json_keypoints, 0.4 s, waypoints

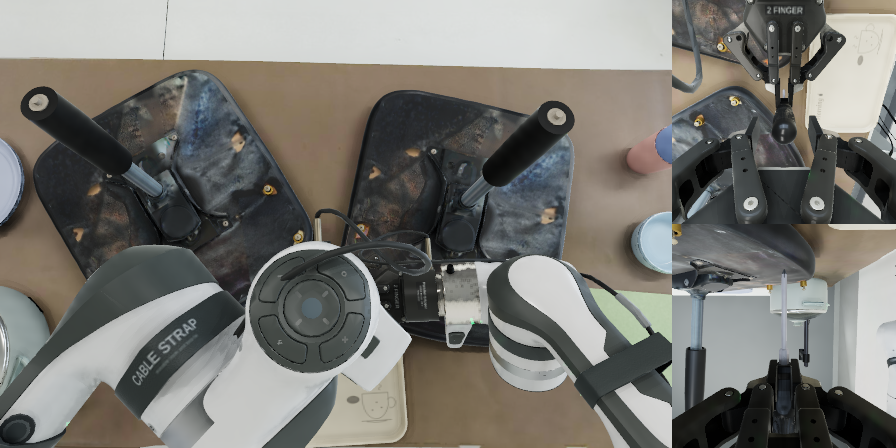R 436 15 207, -6 97 -24, -100 -6 0, 14. L 437 23 285, -1 0 -100, -100 -7 1, 52. Camera 450 15 874, 15 -1 -99, 1 -100 1
{"right": {"points": [443.9, -100.8, 235.4, 453.0, 16.6, 206.6, 419.4, 14.4, 206.8]}, "left": {"points": [437.8, 23.2, 405.0, 400.7, 20.1, 285.4, 472.6, 25.2, 284.7]}}

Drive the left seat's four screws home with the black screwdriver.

{"right": {"points": [444.4, -101.5, 235.4, 447.0, 15.4, 206.7, 426.8, 14.1, 206.7]}, "left": {"points": [436.7, 22.3, 382.2, 401.0, 20.3, 262.2, 472.4, 25.3, 262.2]}}
